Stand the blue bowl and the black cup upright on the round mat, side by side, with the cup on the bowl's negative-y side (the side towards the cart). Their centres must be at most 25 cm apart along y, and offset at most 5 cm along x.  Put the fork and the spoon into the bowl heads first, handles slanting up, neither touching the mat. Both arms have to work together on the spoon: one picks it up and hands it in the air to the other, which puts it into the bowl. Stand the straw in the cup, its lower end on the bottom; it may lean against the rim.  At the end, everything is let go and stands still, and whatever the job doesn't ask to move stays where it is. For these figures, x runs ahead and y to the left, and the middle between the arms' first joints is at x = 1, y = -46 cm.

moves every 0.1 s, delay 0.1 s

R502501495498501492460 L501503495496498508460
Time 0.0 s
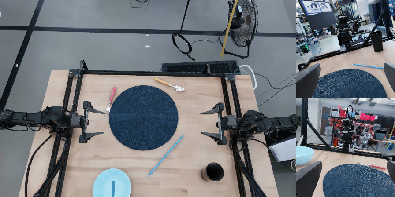C565 R560707319400493501502485599080 L456710321600498494495527404080

R503502491497501484460 L501506490491496515460
R507505481495502472463 L503514476485493525464
R509509472493503464482 L505521465482491531483
R513511463494504462493 L506525455482490533494
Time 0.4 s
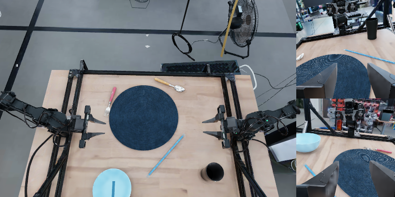C565 R562708312404527502500492600031 L457715312596529499497508400033

R515514458494504462500 L506528451482491533500
R520514453494503462500 L503529447482492533500
R523513451493503463500 L501527446481491533500
R525510453495502468500 L499523450483492530500
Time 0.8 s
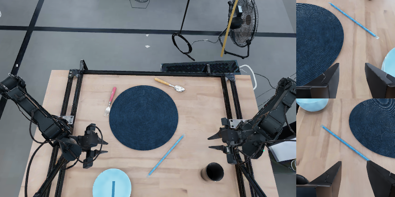C565 R569714294431572500502503600030 L458727291571570498511486402032

R524507458496502473500 L497520454485493527500
R517507471497502481500 L498517468489496520500
R509510482498501487500 L500515481492497514500
R503508492500500494500 L501509492497498506500
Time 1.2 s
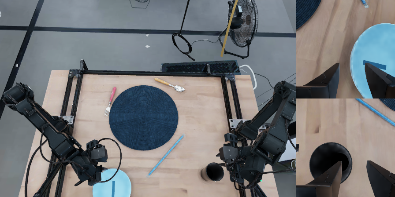C565 R576718281455589498505505600030 L457734278548587490524475406032

R501503497 L500503498
hold
hold
hold
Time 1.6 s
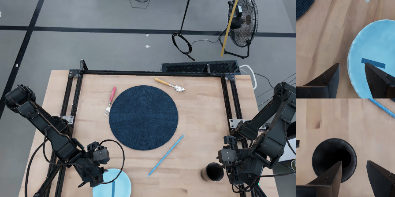C565 R576718280457590497505505600030 L457735277547588490526475407032

R498515501 L503512499
R496529503501501499500 L506522499
R495533502 L507529496
R495530501 L506530493
R496521500 L504523493
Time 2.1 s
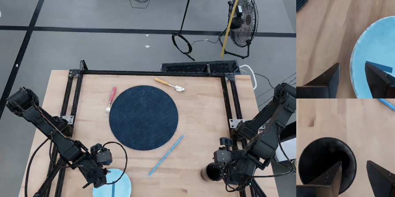C565 R574730281457590498506505600030 L460745276547588490526475407032

R497514500 L503515496
R499507499500500500470 L502507498499500500467
R500504500500500500470 L501503499499500500467
R500501500500500500483 L500501500500500500480
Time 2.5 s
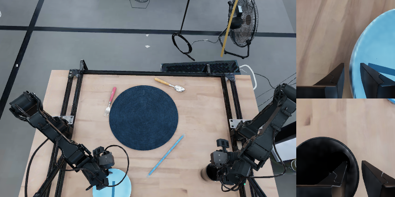C565 R574733281457590498506505600006 L460749275547588489526475407006

R500501501500500500495 L500501500500500500495
R500500501500500500495 L500500500500500500495
R500500500500500500495 L500500500500500500495
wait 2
R497489504 L500489504500499500495
R494476508500501500495 L501478508500498500495
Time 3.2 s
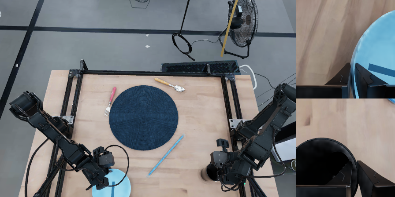C565 R573732281457590498507505600006 L460748276547588490526475407006

R481474525500503500495 L504477527500492500495
R470479540500505500495 L506481543500487500495
R462489551501506500495 L507492558500483500495
R460497554500507501495 L508500564500482500495
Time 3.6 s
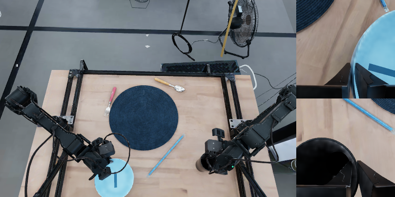C565 R563724295457590501513504599006 L463740291548588497540475412006

R459501556500506501495 L508504567500482500495
R458500556500505500495 L508503566500482500495
R458498556500505500495 L507501566500481500495
R458497556500505500495 L507498567500481499495
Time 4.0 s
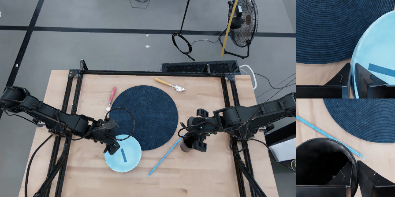C565 R544724321458590505522505597006 L466742321547588511564475428006

R459497556500505500495 L507496567500482499495
R459497557500505500495 L506494567500482500495
R464499551500505501495 L506495559500483500495
R468502547501505501495 L505497552500485500495
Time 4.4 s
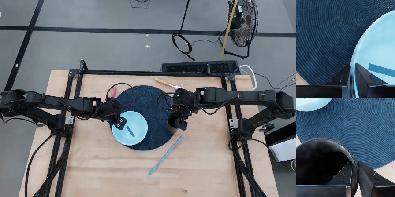C565 R531723341458590508529504596006 L468740343543588521578475443006

R477506531500503500495 L503504535500490500495
R486510520 L503508523500493499495
R494508507 L502507509
R498503503 L500502503
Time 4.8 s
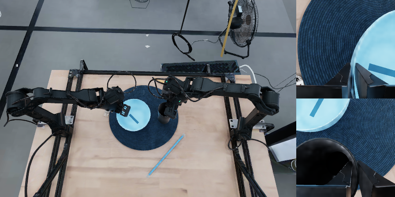C565 R524727350459590510532505595006 L470742354541587526584475452006

hold
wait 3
R500507499 L501507501
R500514498 L500515501
R501515498 L500515500
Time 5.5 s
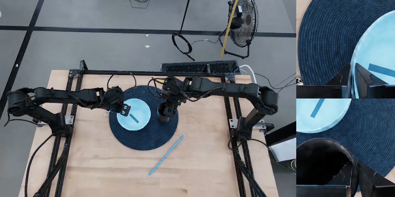C565 R524729350458590510531504595006 L470745354541587526584475452006

R500512499 L500511500
R500506500500501500525 L500506500500500501525
R500503500500501500525 L500503500500500501525
R501501500500500500519 L500501500500500500519
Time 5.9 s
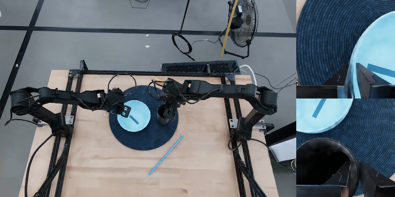C565 R524732349458590509532505595028 L470748354541588526584475452027

hold
hold
hold
hold
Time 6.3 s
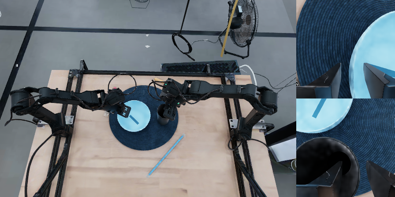C565 R524732350458590509532505595029 L470748354541587526584475452029

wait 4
R500486500 L497486502
R501471501 L493474505
R501465505500501500500 L489468512498498503500
R502467509501502500500 L486470517496496506500
R504488521501503500500 L480490526492492513500
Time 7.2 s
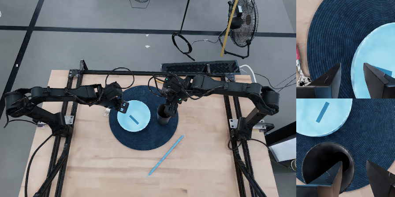C565 R525720351459590510533505594029 L466737358536590525587477456029

R504507531501503500500 L478508533489489517500
R504526546501503499500 L473518536487487519500
R503533555 L469517535487487519500
R504537561501502499500 L477517525491491513500
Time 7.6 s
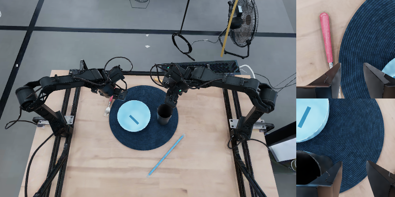C565 R527727368460591513537503593029 L455742372510599513596494474029

R504536563501503500500 L487516515495495508500
R505530558502504500500 L495510506498498503500
R506525554502505500500 L498502503
R504520537502504499500
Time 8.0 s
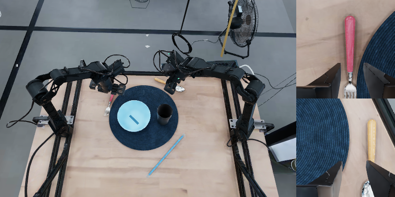C565 R529740392461591517542501591029 L452746375502600508598500478029

R502519522
R500510508
R500503502
hold
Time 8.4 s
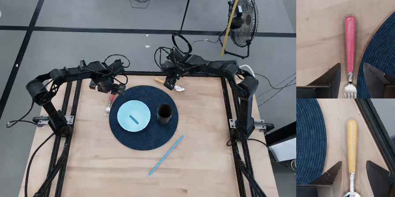C565 R530745397462591519543500590029 L452746375502600508598500478029

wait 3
R500512500 L500513499
R501524500 L499525498500501500500
R501529500 L499529498
R500527500 L500525499
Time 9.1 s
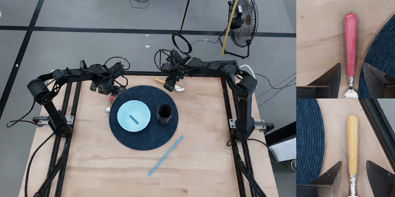C565 R530752397462591519543500590029 L452753375503600509597499477029

R500518500 L500518500
R500512501 L500513500
R499505500500499500471 L500507500500500501471
R500503500500499500471 L500503499500500501471
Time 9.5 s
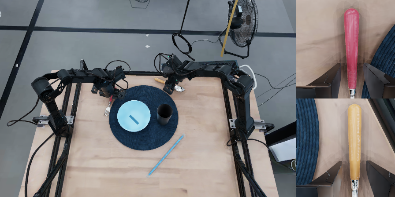C565 R530758397462591518543500590017 L452759375502600509597500477017

R500501500500500500483 L500501500500500500483
R501501500500500500488 L500500500500500500488
R500500500500500500488 L500500500500500500488
R500501500500500500488 L500500500500500500488
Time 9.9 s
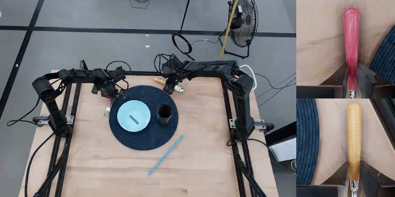C565 R530758397462591518542500591012 L452759375502600508597500477012

R499490500500495503490 L502486499
R497479499500490506490 L504472498501500499490
R485468494500482511490 L516454491503502498490
R474462491500476514490 L525446486505504498490
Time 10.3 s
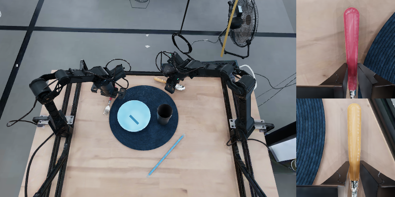C565 R528751396453587513531503595012 L454749373504599510597499476012

R462463485500472516490 L540447481507505497490
R458467484500471517490 L548454479507505497490
R458469483500470517490 L559472479510507495490
R461466483500470518490 L564488481513509494490
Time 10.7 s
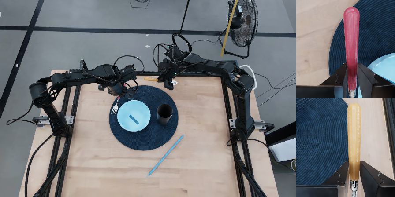C565 R512738390434574489490505599012 L473731365509598520595498468012

R469471483500473516490 L555502481518513493490
R474476484499476514490 L544506481522515491490
R482484489499482510490 L526512486518512493490
R487490492500487507490 L515513492512508495490
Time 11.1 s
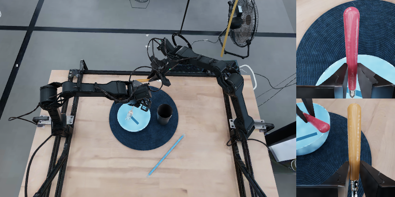C565 R501728384428560465457501590012 L491734358525588541586499449012

R494495497500494504490 L505509498506503498490
R498499499 L501503499
hold
hold
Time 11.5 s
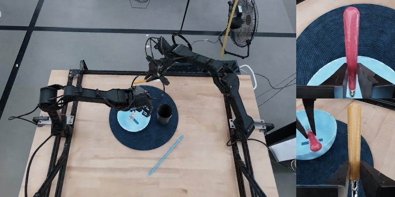C565 R499727384428557461452499588012 L492736357528585544584500446012

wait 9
L500510499
L498521497
L498521497499500501490
L499514497
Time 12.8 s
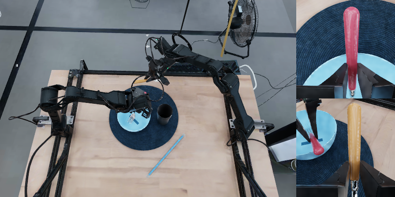C565 R499727384428557461452499588012 L492741356527585544585500447012

L500507499500500500520
L500503500500500500520
L500501500500500500517
hold
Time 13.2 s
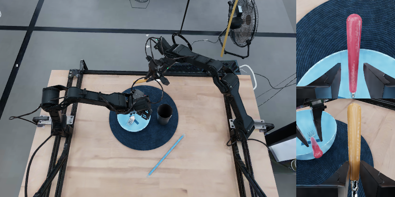C565 R499727384428557461452499588012 L492743356527586544585500447031

hold
hold
L496489496501505499508
L493478493503509497508
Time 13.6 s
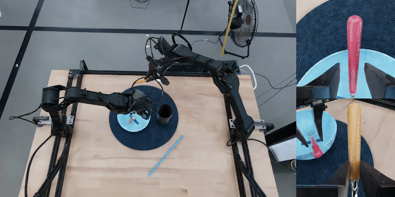C565 R499727384428557461452499588012 L491742356528585544584500446034

L491465505505515495505
L489459519506518495500
L487454533507520494500
L487454538508521493500
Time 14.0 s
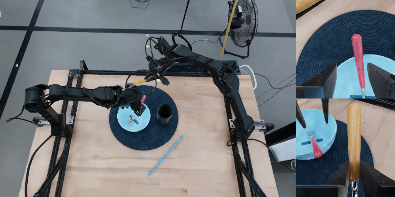C565 R499727384428557461452499588012 L487726362545579541569499428038

L488459535507520493500
L489464528507518494500
L492475518504513496500
L495483514503508498500
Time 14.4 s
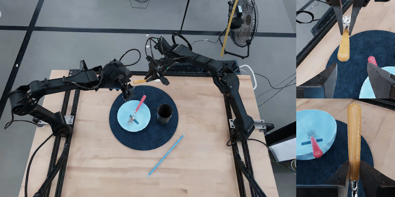C565 R499727384428557461452499588012 L483712374561572534549500413038

L498492506501504499500
L500497502
hold
hold
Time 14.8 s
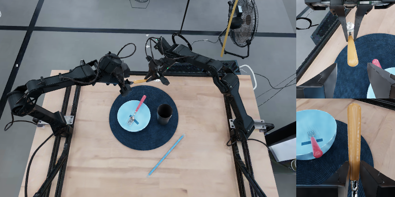C565 R499727384428557461452499588012 L482710376562571533547500412038

L508510503
L515519506
L517523507
L516519508
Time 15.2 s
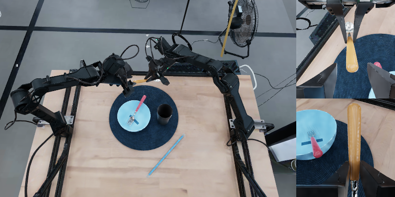C565 R499727384428557461452499588012 L487716378562571533547500411038

L512513507
L508508504
L504504502501500500461
L502502501501500500461
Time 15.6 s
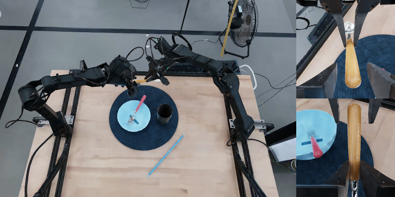C565 R499727384428557461452499588012 L490720379562571533547500412026

L501500500500500500474
L500500500500500500484
L500500500500500500484
L500501500500500501484
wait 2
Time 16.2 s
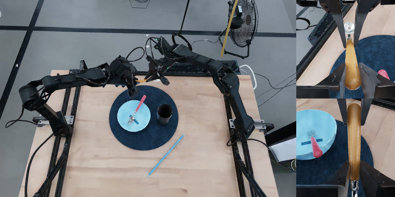C565 R499727384428557461452499588012 L491720379562571533547500412017

hold
hold
R501500500500500500516
R500499501500500500516
R501500501500500499514
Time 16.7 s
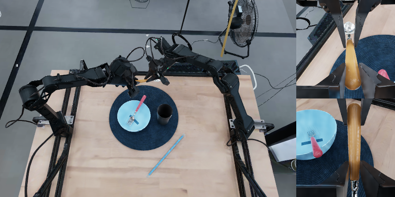C565 R499727384428557461452499588025 L490721379562571533547500412017

hold
R510494499501500499500 L489496494
R518488498502499498500 L479493488500502499490
R521486477505497494500 L469478479500506499490
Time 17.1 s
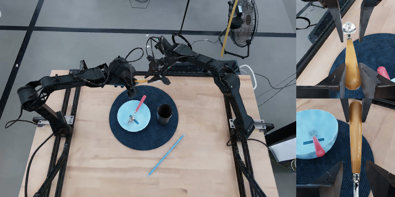C565 R503724383429559461452500588028 L486719377562571533546501411017

R521488457507495491500 L464466473500510499490
R517493439508494489500 L466464465500513500490
R515495433509493488500 L470469460500514500490
R516497431509493488500 L475489453501514499490
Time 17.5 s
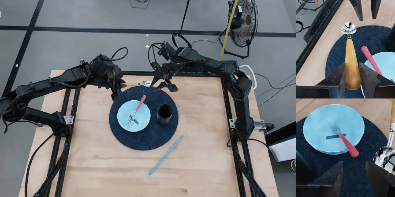C565 R509720362442572463444497583028 L473706364567571522531500405017

R518496431509494489500 L479507449501513499490
R524497434508494489500 L481530449500513499490
R528499436508494489500 L482540453500512499490
R532509438509494489500 L484544463500510500490
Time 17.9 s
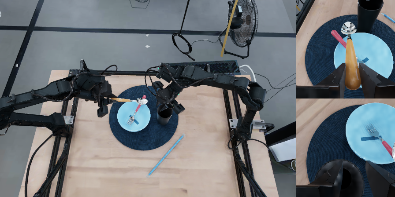C565 R518718334457584467436497577028 L465715344571570510513500401017

R533520440509494489500 L487542472500509499490
R529533444509494488500 L492532486500505499490
R526541449509494489500 L496525493
R520547459507495491500 L499510498
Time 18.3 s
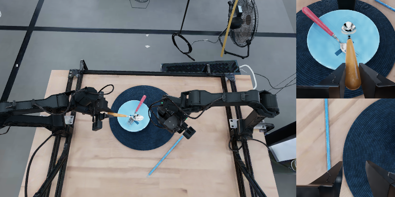C565 R530730311474593476429498570028 L461729337572569504505500400017

R516547468506496493500 L500503499
R509537483503498496500
R505529492502499497500
R501515498
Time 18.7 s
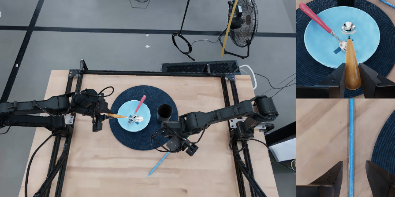C565 R534745303481596480427500568028 L461730337572569504505500400017

R500505499
hold
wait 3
R500507497 L502510499
R501515495 L504520497
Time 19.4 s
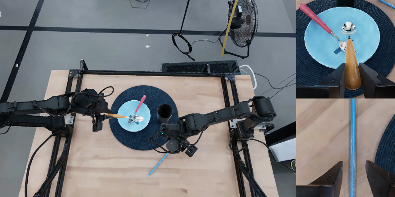C565 R534747302481596480426500568028 L461730336572569504505500400017

R502520494 L504521498
R500520495 L503515500
R500519502 L501508500500500500522
R499517508 L500504499500500500522
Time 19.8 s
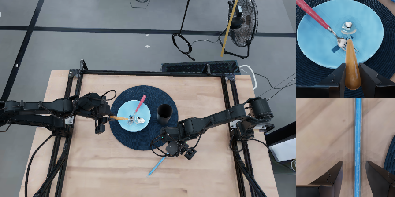C565 R534755301481596480427500568028 L463737336572569504505500400019

R500514507 L500502500500500500518
R501512502
R501507500500499500472
R500503500500499500472
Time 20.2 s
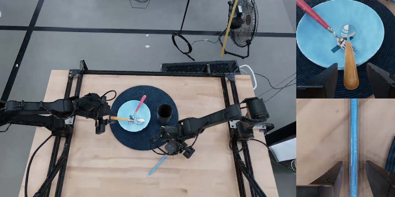C565 R534759303481596480427500568016 L463737336573568504505500400037

R500501500500500500484
R500501500500500500495
R501501500500500500495
R501501500500500500495
hold
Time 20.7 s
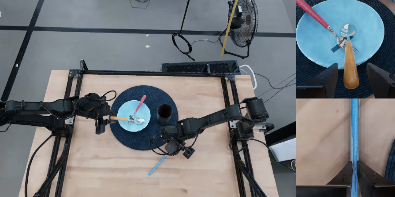C565 R534759303481596480426499567006 L463737336573569504505500400037

hold
hold
R501489501506496499495 L496490500500500501522
R500475503511492498495 L493480500500500501522
R496457511520486498495 L497474501500500500514
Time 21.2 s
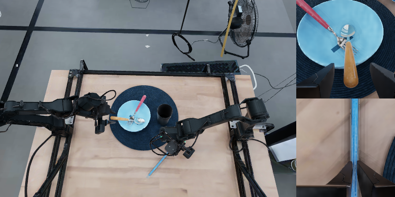C565 R534755303484598486423496563006 L461733336572570504506500400057

R495448518525483497495 L502476502
R491442525529481498495 L492479499
R490444530529480497495 L480481496
R488445533529479497495 L480482496
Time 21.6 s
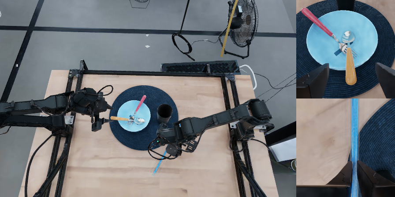C565 R531733312487597519409481537006 L458725336572569504506500400059

R488447536530479497495 L486482499
R489446535530479497495 L494489500
R490446535530480496495 L498496500
R492443533529481497495
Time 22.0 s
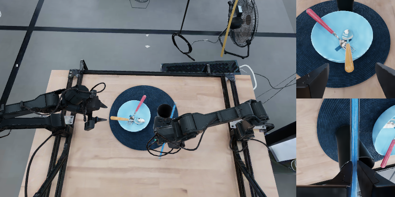C565 R526709328480581555402479495006 L455721335572569504505500400059

R492440531527481497495
R492437529525483498495
R491435528524484498495
R490443528522485498495
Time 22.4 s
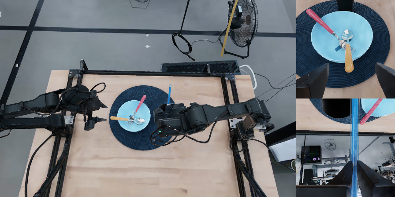C565 R523688338469562572405488470006 L455721336572569504505500400059

R490450528520486498495
R491471525515490498495
R493487520511493499495
R496497511505496500495
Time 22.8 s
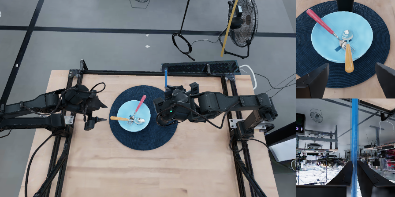C565 R519675348459547578411499454006 L455720336572569504505500400059

R499498503
hold
hold
hold
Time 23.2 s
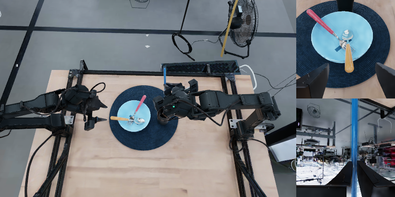C565 R519674349458546578412500452006 L455720336572569504505500400059

hold
R500514499
R501529498
R501546497
R502553497
R502556496
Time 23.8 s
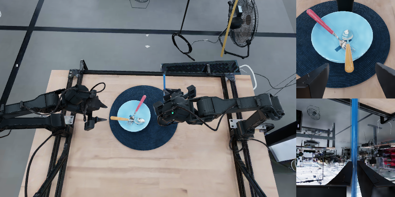C565 R519690348458546578412500452006 L455720336572569504505500400059

R502555496
R501544497
R501535498
R501522498
